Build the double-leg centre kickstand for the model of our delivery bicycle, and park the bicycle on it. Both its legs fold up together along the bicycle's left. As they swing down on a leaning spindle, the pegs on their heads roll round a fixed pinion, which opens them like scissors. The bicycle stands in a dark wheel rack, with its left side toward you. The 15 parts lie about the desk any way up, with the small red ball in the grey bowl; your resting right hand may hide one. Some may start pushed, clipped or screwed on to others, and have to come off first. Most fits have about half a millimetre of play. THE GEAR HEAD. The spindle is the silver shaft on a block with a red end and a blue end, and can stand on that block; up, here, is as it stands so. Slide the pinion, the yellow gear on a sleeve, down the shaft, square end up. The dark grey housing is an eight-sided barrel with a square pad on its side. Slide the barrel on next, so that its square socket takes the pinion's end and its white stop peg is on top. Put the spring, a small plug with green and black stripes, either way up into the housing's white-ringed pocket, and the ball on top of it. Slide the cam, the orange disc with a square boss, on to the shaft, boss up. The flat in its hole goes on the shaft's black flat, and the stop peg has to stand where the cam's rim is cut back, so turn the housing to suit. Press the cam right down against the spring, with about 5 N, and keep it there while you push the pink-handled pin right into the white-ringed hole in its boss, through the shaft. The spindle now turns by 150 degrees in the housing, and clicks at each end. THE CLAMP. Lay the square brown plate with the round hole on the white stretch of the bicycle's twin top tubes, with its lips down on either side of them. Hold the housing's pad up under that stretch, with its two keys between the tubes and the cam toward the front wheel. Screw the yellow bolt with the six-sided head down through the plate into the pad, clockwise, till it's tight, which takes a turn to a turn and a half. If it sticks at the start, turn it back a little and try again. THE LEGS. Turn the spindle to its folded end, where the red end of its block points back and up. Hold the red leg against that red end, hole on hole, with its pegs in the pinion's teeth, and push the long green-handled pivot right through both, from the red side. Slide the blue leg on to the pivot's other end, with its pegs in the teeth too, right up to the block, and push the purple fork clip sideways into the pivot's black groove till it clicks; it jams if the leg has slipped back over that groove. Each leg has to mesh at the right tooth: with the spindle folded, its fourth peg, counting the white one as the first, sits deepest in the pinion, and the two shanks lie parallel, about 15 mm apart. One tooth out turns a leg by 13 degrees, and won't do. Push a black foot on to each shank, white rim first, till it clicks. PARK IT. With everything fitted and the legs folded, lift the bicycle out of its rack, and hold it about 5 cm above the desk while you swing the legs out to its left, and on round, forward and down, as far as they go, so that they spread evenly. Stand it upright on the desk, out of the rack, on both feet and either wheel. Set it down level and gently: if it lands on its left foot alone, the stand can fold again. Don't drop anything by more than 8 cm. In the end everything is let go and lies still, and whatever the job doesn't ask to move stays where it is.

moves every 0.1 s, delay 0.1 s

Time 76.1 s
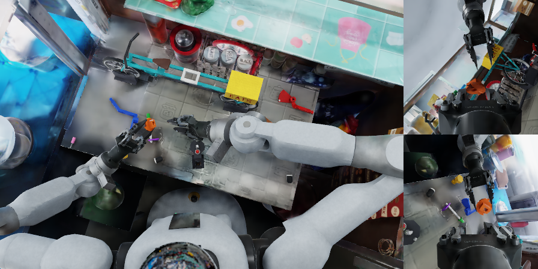C580 R474747305425562523456427553036e613673270 L457749308575473560550583475042e351704222

R499500499460534512500e508532496
R499499501460533512500e508534495
R500500500459534513500
R500499502460535513500
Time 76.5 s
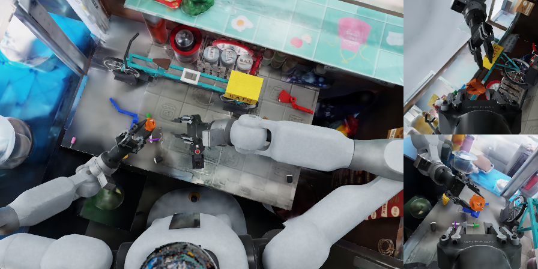C580 R474747305426563523504470595036e615684269 L457749308575473560550583475042e351704222

R500500500460534512500
R500501499460534512500
R500501500460534512500
R500500499460534512500
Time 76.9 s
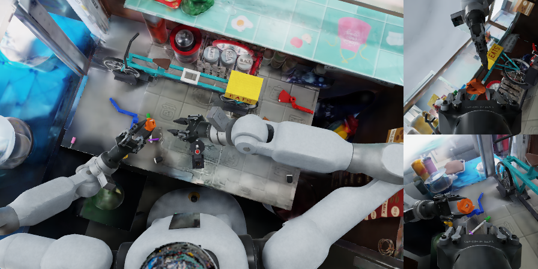C580 R475748305426564523552532579036e617692267 L457749308575473560550583475042e351704222

R496497503478520512500 L499499504
R492494506495507511500 L499498507
R491495506500503511500 L499496511
R492495508501503511500 L500494511
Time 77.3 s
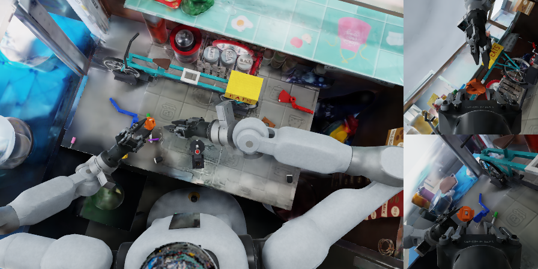C580 R472746307421557524560560553036e618696265 L457749310575473560550583474042e351704222

R494497507500503509500 L500495510
R496498505499503507500 L500496508
R497499503500501505500 L500497506
R497499503500501505500 L500497505
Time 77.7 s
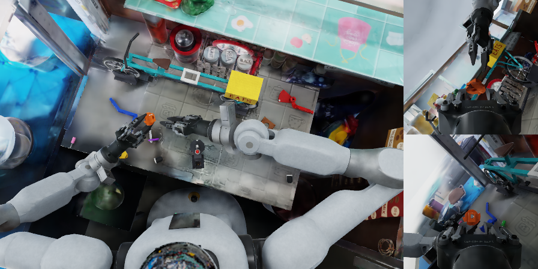C580 R470744309416547527554567552036e618699264 L457748313575473560550583475042e351704223

R497499505500502506500 L500497505
R496499504500502506500 L499497506
R497500503499502505500 L499497505
R498500501 L500497504
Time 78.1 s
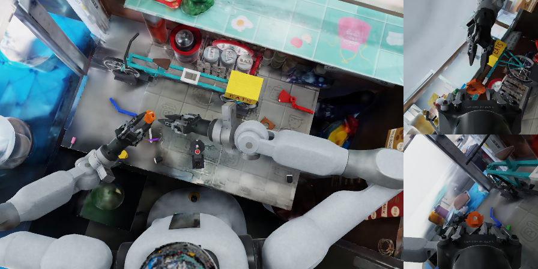C580 R468743311413540529549571551036e618701263 L456747314575473560550583475042e351705224

L500498502
L500498501
hold
hold
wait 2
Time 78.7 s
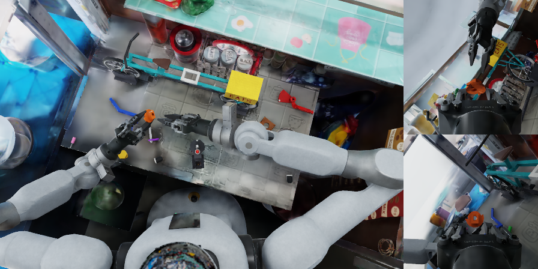C580 R468743311413539530549572550036e618701264 L456747315575473560550583475042e351705224

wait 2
R493503503
R486506505
R490506504
R492505503
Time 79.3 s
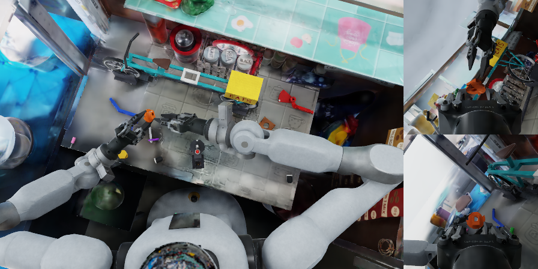C580 R465745312412538529548572550036e616703267 L456747315575473560550583475042e351705224

R492505504
R490505503
R493505504501500499500
R494504503
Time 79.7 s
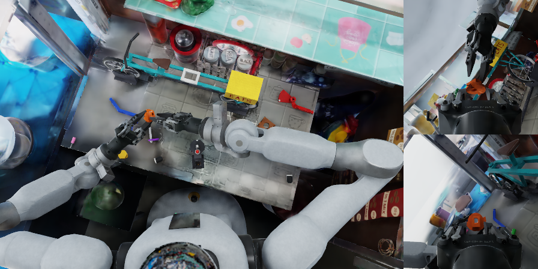C580 R461746313412538529548572550036e613704270 L456747315575473560550583475042e351705224

R494504503
R496503502
R497503502
R496503503
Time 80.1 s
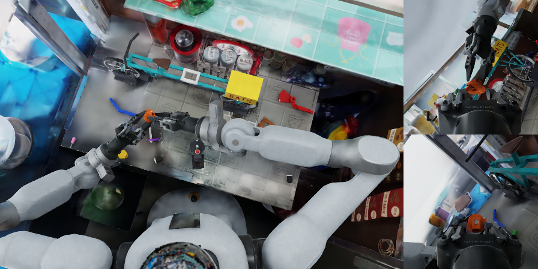C580 R459747314413538530548571551036e611705272 L456747315575473560550583475042e351705224

R497502502500500499470
R499501501500500499470e499505500
R500500501500500500480e500505498
R500499500500500500490
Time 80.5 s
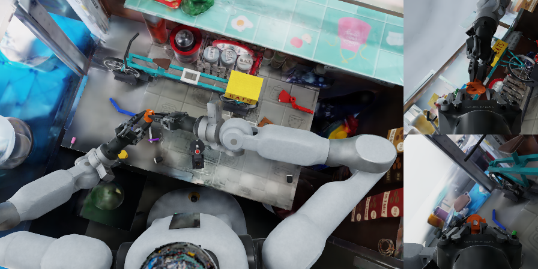C580 R458748314413539530549571551017e610706273 L456747315575473560550583475042e351705224

R500499500500500500490
R500499500500500500490
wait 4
L500500500500500501518
L500500500500500501518
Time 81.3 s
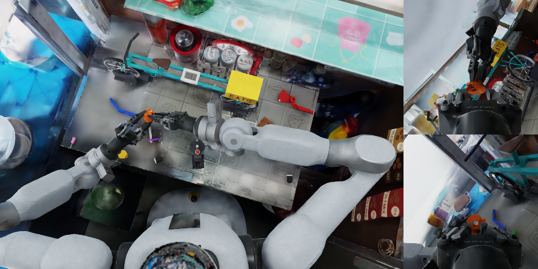C580 R458748314413539530549571551017e610707273 L456747315575473560550583475043e351704224

L500500500500500500514
hold
hold
hold
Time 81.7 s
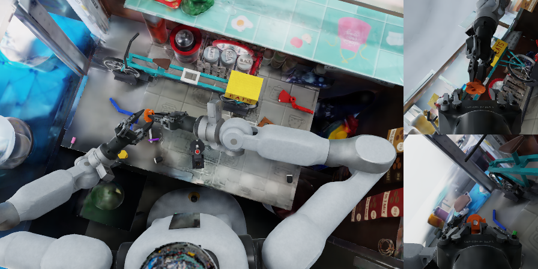C580 R458748314413539530549571551017e610707273 L456746315575473560550583475059e351704223

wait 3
L494503495
L488505490
R506498498 L478510484499501504500
R512496495500499499490 L474513480498502507500
R517497492501496495490 L475513483498504511500
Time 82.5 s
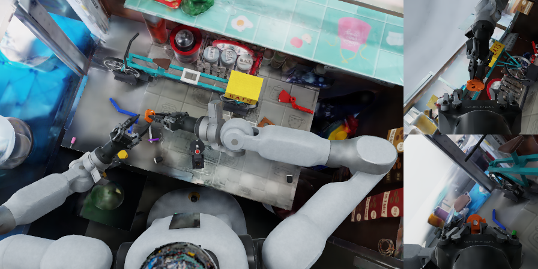C580 R459748314413540529549571551017e611706272 L451748310577475559547584474059e350701219

R520496491501494491490 L482512486497506515500
R517499492502492487490 L484508492498507517493
R513502493503490485490 L486506493499507517493
R511503492503489485490e495486509 L487506493499507517491
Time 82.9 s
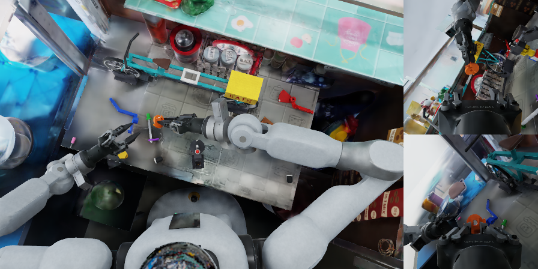C580 R466748309417552521554563557017e614700270 L444754305585496552525591467055e348691209

R511504494502490485490e493484512 L487506492498508517495
R511504494502490484490 L487505492498508518494
R512505493503490484490 L486505493499507518500
R517505491504493483490 L487505493499507517494
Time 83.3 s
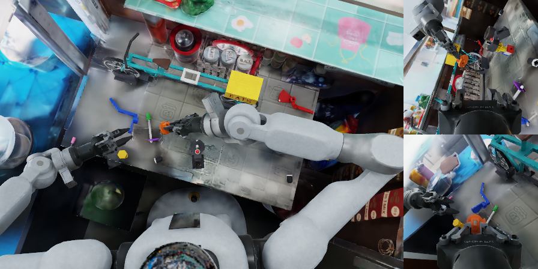C580 R471751305429570510557548567017e611692274 L439759301589521541496592462047e349685201

R521505490504495482490e491463509 L488505493499508517495
R524503485505496482490e491456506 L488505493499508517494
R529504485506498481490 L487505493498508517500
R530504483506498481490 L487506492498507517494e501484500
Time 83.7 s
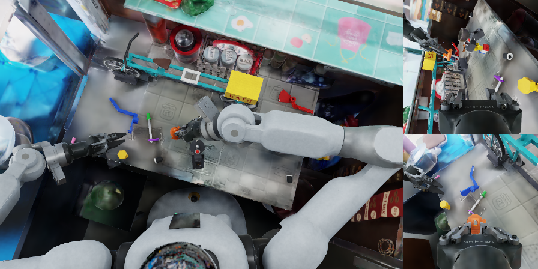C580 R481753300448585511563529572017e607679277 L434763297584544531469587462041e349682197

R529503482506498481490 L488507491498508517495
R527505484505498482490e480455505 L488508490498509517494
R524507486505498483490e477454505 L487508491497509517500
R519512492505498488490 L483509495497510517500
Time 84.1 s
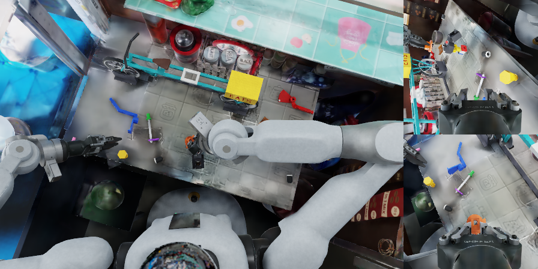C580 R492755294472595516567507574018e602666279 L429766294573565520444575464034e351672201

R511517494503498493490 L481509498497512516500
R506517497501500496490e488489504 L476511503496513515500e530429568
R502513498e489486503 L472512506495514514500e542433577
R501506501 L469514508495514514500
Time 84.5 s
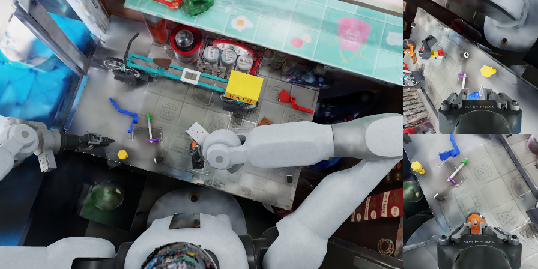C580 R496760291480596519566498575018e596660281 L421770293560580505424559472033e359650220

R501502500 L468513508495514514500
Re495486497 L468512509495514513500e549473561
Re493481496 L468511510495514514500e549481556
R501499502 L467512509495513514500
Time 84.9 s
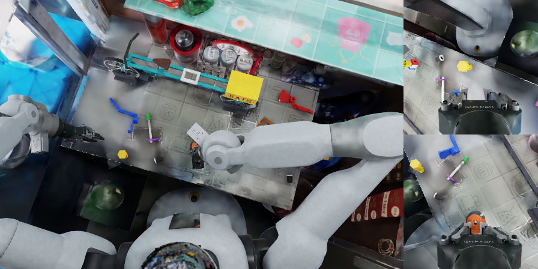C580 R496761291481596519566499575018e594656281 L409775296543590488410541487033e376636245

L469511509496513513500
L469511510496514513500e536501538
Re492481495 L470510510496514514500e539503538
Re490477494 L470510509496513514500
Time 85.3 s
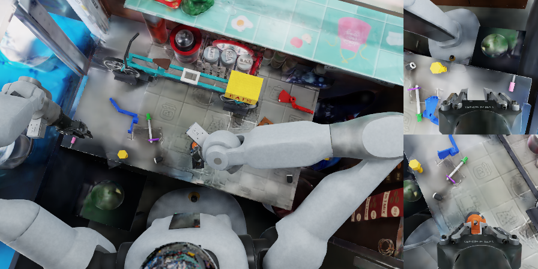C580 R496761291481596519566498575017e593654281 L396780299522595476403523503033e390635261

R501500502 L473509507496512511500
L482507506497509508500e531507524
L486505506498506506500e536505524
Re491481494 L485504503497506506500
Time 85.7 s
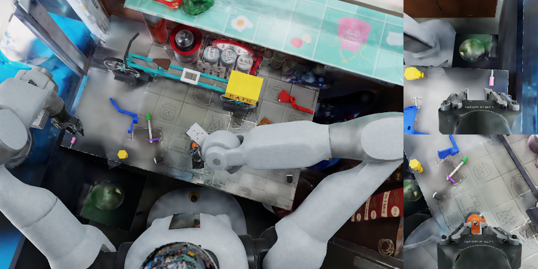C580 R496761291481596520566498575017e591649280 L387784301504595470402510518033e401638271

Re490479493 L485504501498505506500
R502499503 L490503503499504505500e524506514
L492503502499504504500e527506514
L493502500498503503500
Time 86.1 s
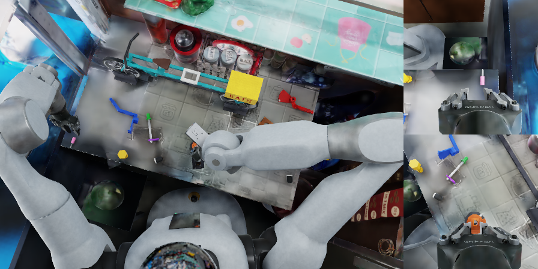C580 R496761291481596520566498575017e589645278 L382785302495594468403503524033e410640277

Re491483494 L493502500499502502500
Re489481493 L493502502499503503500
R501500502 L492502502499504504500e515506508
L495502501499502502500e514505507
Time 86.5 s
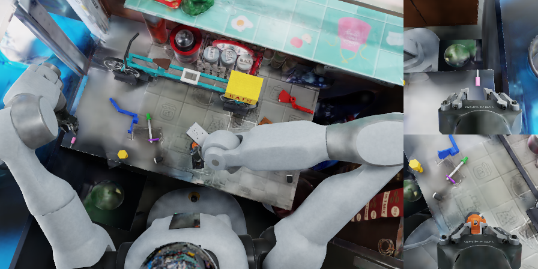C580 R496761291481596520566498575018e587641277 L379786303490594466404500528033e414641279

L498501500
Re495491496
Re496492496
hold
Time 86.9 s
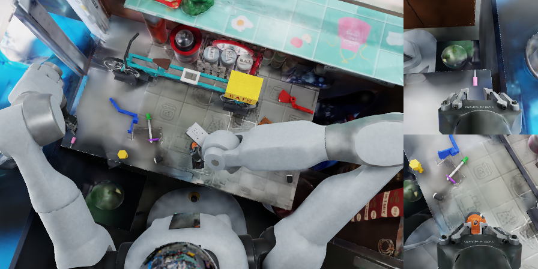C580 R496761291481596519566498575018e586640277 L378787303489593466404499529033e417643281

hold
hold
L499507497500500500495
L498514495500500500495
L498511494
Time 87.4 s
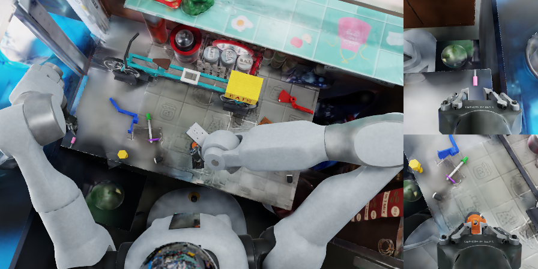C580 R496761291481596520566498575018e585640277 L378788303489593466404499529030e417643281

L499510495
L499511496
L499512495
L500509496
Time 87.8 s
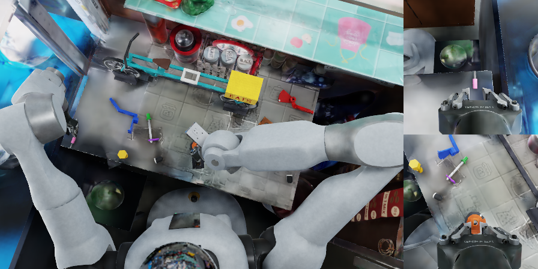C580 R496761291481596520566498575018e585640277 L377792301489593466404499529028e416646283

L500508497
L500508497500499500500
L500505498
L500504498
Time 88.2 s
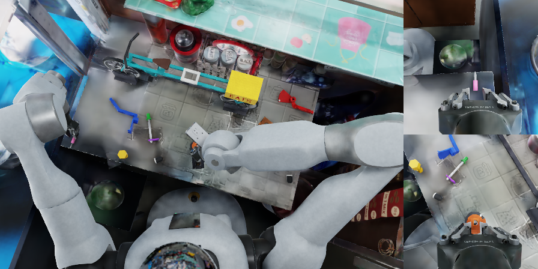C580 R496761291481596520566498575018e585640277 L377795300489593466404499529028e415648284

L499506498
L500505498500500500471
L501502499500500500471
L501500500500500500482
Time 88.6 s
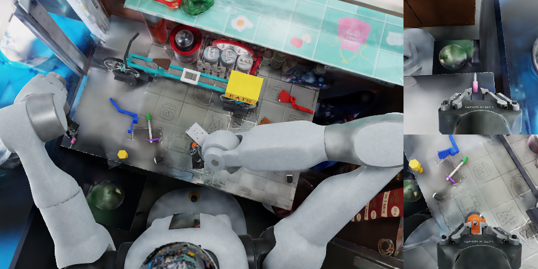C580 R496761291481596520566498575018e585640277 L377797299489593466404499528014e415649284

L500500500500500500491
L500500500500500500491
L501500500500500500491
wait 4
L500493500
L500485500
L504473500501499498491
